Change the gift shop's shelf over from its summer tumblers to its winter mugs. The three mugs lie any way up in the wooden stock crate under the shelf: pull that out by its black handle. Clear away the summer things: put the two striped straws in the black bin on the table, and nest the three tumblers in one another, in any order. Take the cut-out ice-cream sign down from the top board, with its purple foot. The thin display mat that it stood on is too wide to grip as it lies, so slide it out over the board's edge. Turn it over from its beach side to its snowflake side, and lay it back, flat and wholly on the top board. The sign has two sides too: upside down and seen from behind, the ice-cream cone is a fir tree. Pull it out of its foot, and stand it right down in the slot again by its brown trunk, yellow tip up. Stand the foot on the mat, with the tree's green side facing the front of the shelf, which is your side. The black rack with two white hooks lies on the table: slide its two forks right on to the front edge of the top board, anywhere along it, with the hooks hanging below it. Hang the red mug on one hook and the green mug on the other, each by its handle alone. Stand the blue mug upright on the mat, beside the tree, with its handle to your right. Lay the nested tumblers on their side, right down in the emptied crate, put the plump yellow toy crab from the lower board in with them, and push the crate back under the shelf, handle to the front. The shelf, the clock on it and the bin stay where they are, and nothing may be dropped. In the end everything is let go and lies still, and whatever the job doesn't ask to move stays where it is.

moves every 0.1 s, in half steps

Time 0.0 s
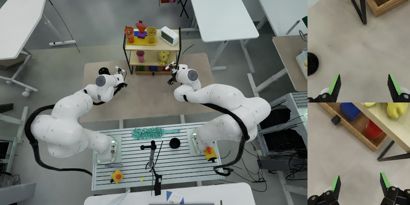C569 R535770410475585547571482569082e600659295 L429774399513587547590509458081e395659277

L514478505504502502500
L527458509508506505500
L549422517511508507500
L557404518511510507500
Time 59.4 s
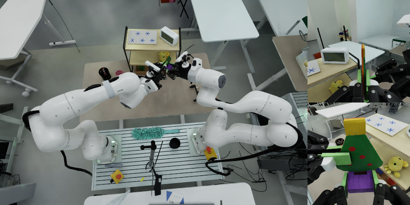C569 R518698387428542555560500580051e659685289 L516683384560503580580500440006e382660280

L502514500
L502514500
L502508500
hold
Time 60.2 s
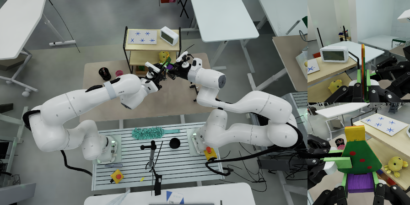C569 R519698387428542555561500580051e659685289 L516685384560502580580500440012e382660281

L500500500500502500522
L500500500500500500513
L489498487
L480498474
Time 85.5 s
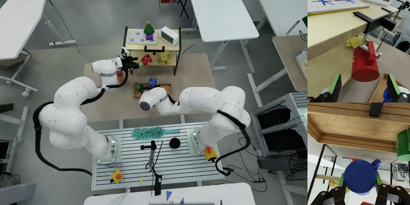C569 R497761390513561578403525497060e583661304 L473731421584533543553471420080e395660289

R503428508538488441490 L466488455494500497500
R501428506538488441490 L461484426490498495500
R502430504538488441490 L471476427460494476500
R501428506536488441490 L487472450432488459500
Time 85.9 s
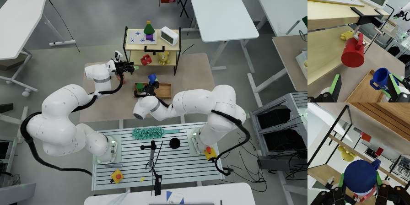C569 R497747392525529592424564500060e577662306 L467726409586531540550448431080e387660279

R503428506536488439490 L506468477421490460500
R502426504538488439490 L510460479421492464500
R504428502538486441490 L514448475417496470500
R504428502538486441490 L512448475416498474500
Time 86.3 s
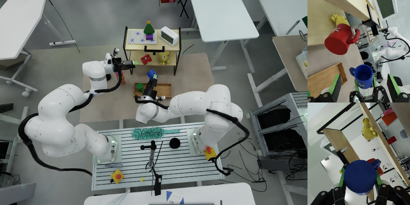C569 R497732393520492598458589516060e574663307 L469718404592527528534408478080e386660278

R506428505538486439490 L516452477417500484500
R504456502524492464490 L513468487448502495500
R504458502521492466490 L513466489446502499500
R500440502529490451490 L522462484426498501500
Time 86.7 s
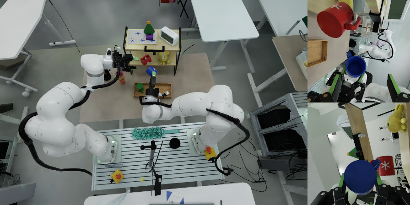C569 R496721394507468595486594533060e576663306 L473710400594531514527407524080e386660279

R506428505540486440490 L526452480421498506500
R512462503524492464490 L515468491449498507500
R502460500522492464490 L517482492448494515500
R496452498529490451490 L523484488432488521500
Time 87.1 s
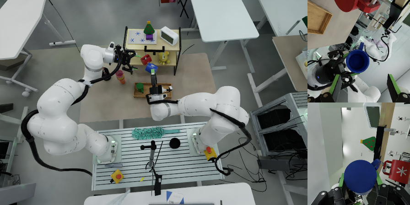C569 R496711394486450586513585551060e582661303 L477704397591540501530429564080e388660281

R508454505531488453490 L529480491441490526500
R511476507521492466490 L520492498460492520500
R496490498510496483490 L504510502481494510500
R500496500 L500504500496498504500
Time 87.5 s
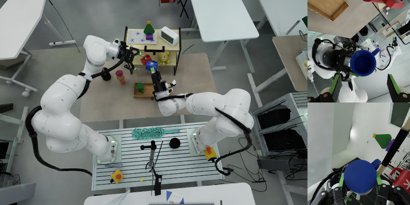C569 R497707395471444578526573563060e589659300 L480702396587550494534451580080e392660284

R506496499
R504496496
R504498498
R504496498
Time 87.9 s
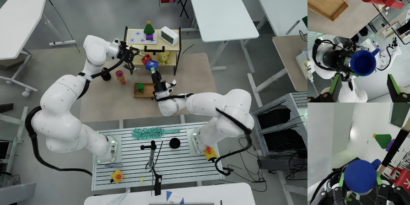C569 R497707394471444578526573563060e589659300 L480702396586550495534451580080e391660284

hold
hold
hold
hold
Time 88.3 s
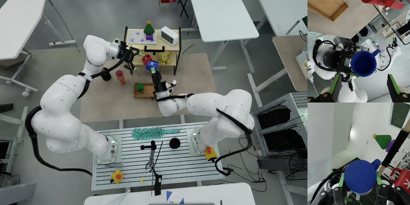C569 R497707394471444578527573563060e589659299 L480702396586550495534451580080e392660284

hold
hold
hold
hold
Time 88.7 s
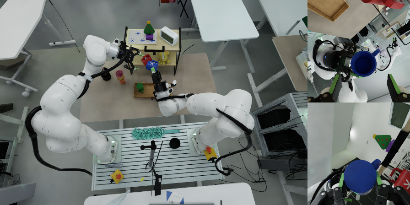C569 R497707394471444578527573563060e589659299 L480702396586550495534451580080e392660284

hold
hold
hold
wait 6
L522512498
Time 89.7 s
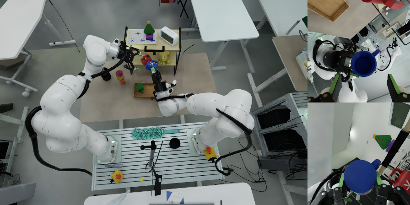C569 R497707394471444578527573563060e589659299 L480703396586551495534451580080e392660284

L547526497498502502500
L560532498
L554528503
L532514503
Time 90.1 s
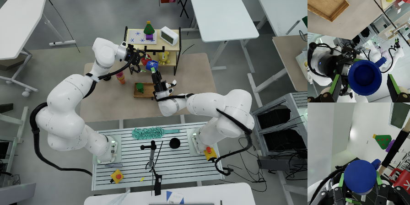C569 R497707394471444578527573563060e589659299 L491708395585552494535452580080e395660287

L522510500
L510504501498500498460
L504500502498500498460
L502498502500500500460
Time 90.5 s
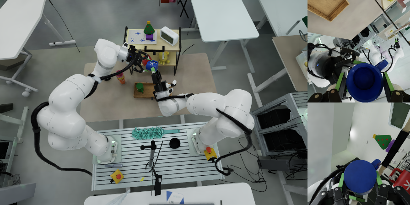C569 R497707394471444578527573563060e589659299 L492709395586551494535452581063e396660288

L502498500500500500460
L502500500500500500460
L502500498500500500460
L502500498500500500460
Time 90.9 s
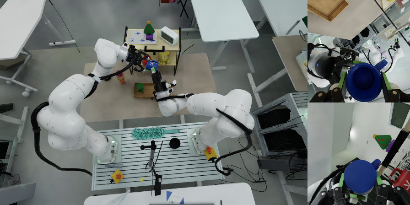C569 R497707394471444578527573563060e589659299 L492709396586551494535452581060e396660288

hold
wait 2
R500500500500500500518
R500500500500500500518
R500500500500500500518
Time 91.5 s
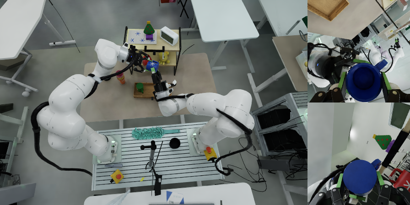C569 R497707394471444578527573563070e589659299 L493709395586551493535452581060e396660288

R500502500500500500512 L498498504
R506516480 L493498505
R514530461
R528546440494498523500
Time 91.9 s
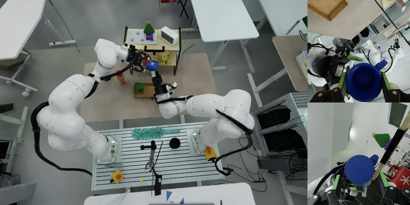C569 R498709391471445578527573562078e589659299 L493709395586551494534452581060e396660288

R536552435488496545500
R540562462480496560500 L493490513514510505490
R545566494473492568500 L488482525527520513490
R546556541469490571500 L474464556544532522490
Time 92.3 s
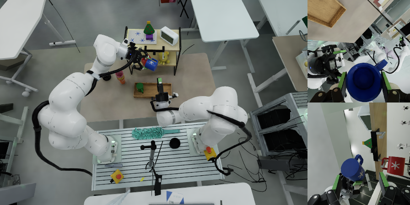C569 R507723385491450586484586548078e580661303 L490706399582557493545443568060e397660290

R541548556467486569500 L465454575556538526490
R537540576464486565500 L457448588557538530490
R534536582462484563500 L457454588555538530490
R528528581460484560500 L459460590555538532490
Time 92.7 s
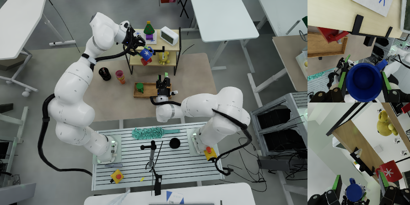C569 R513731398500469595444579525078e583660303 L483697413569573499569435530060e403663300

R524528581460486556500 L457464594555538530490
R518524582459486554500 L455470594557538532490
R516522582459486554500 L455474594557538532490
R515520578457486552500 L457482594555538532490
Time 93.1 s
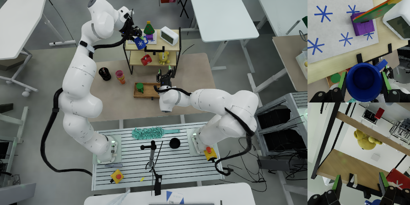C569 R518737416496503600412548495078e595659299 L472690435551584518585453476060e408668312

R511518573457486550500 L456486596555538532490
R507520571455488550500 L459500590555536532490
R505518569455490548500 L464506585557536532490
R499514550464494537500 L476516556544530524490
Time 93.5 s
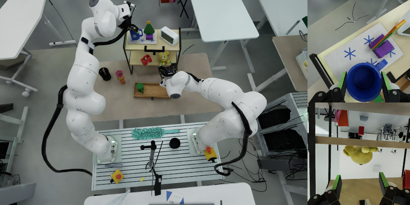C569 R520740429483530594403510479078e599659301 L464690453539583539581489442060e410670316

R495512536473496526500 L485520531530522517490
R493510513489498511500 L495512508513510509490
R499504506
hold
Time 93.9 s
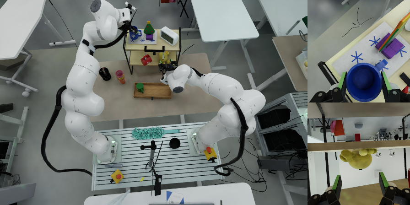C569 R519741433478536591403501477078e598659304 L462692455537582544577500436060e409669314

hold
hold
hold
hold
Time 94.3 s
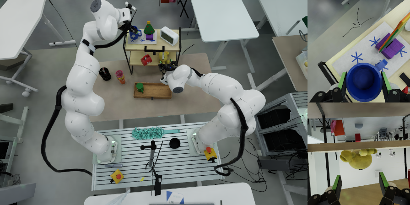C569 R519741433479536591403501477078e597659305 L463692455537582544577500436060e410669314

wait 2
R496508518 L500516502
R490516537 L500530502
R484524559500502500500 L500532502
R482524563 L500520498
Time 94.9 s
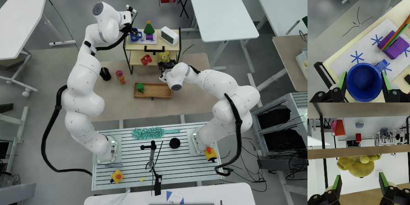C569 R517745440480536591402501478078e593660311 L463697456537582544577500436060e410669314

R487520553 L498504496
R490516543
R493510529 L500502498500502498520
R494506523 L500500498500502498520
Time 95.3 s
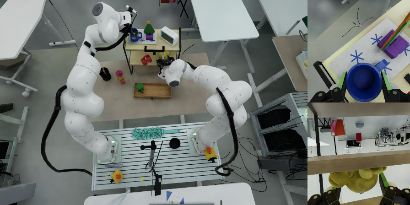C569 R516748448480536591402501478078e587662318 L463697456537582544577500436063e409669314

R497504512498500502460 L500502498500500498520
R500500504498500500460 L500500500502500500512
R500498500500500500460 L491476489
R500498500500502500460 L482452478
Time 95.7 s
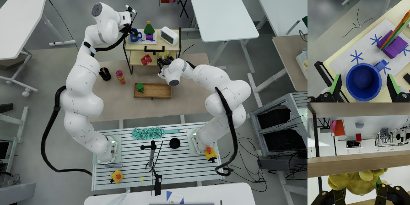C569 R515748449480536591402500478058e587662319 L462695455538581545577500436079e408668311

R500500500500502500460 L459448450500508496500
R500500500500500500460 L444466432501516492500
R500500500500500500460 L433528423503520486500
R502500500 L435574421506522484500
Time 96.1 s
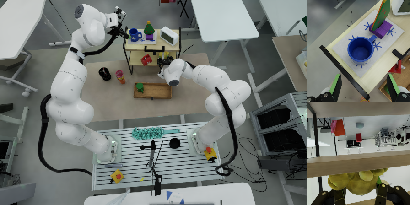C569 R515748449480536591402500479058e587662318 L450692441547578541569497427079e400662299

R504488476 L443606428510520485500
R511474453 L444604432510516485500
R513470405 L446598434510512485500
R518478379 L446604438510510483500
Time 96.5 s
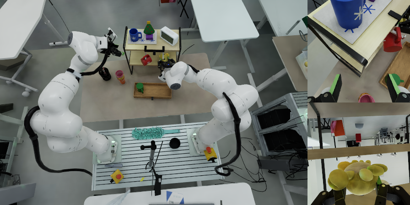C569 R517744437479536591402500478058e594660309 L438714427559570540560495420079e391660284

R517488363 L445606442510508485500
R517486367 L449608443510506485500
R515496389496516502490 L453606447512504485500
R515508409493530505490 L453610449513502485500
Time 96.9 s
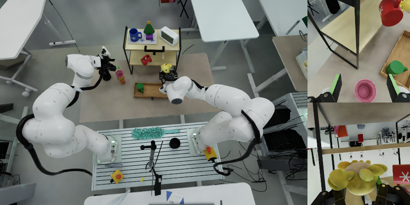C569 R520743412485537592401497485058e605659293 L427737415568561541556494417079e384660277

R505526446489548509490 L454612453513498485500
R501536470487560513490 L458612458515496485500
R500542484483564512490 L461616462517492488500
R492542479483562512490 L465620468517490488500
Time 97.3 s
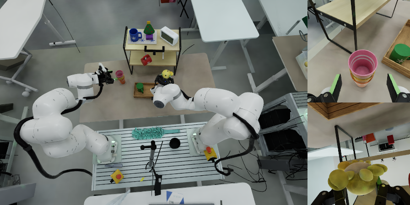C569 R521751405519547586404489527058e597659297 L418761406571550549558497419079e382661279

R499536472485562515490 L483592486515490489500
R499536470485564515490 L498564502513492491500
R495538467485564513490 L505524511506496497500
R495538469485564513490 L501508506
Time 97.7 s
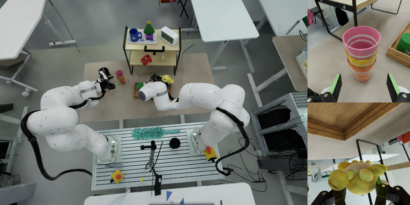C569 R522758399546558568425485564058e584661307 L418773405571544555562500421079e385661288

R495536469485562515490 L498492504
R497534470483562514490 L496496502
R499532474483562514490
R494534475485562515490
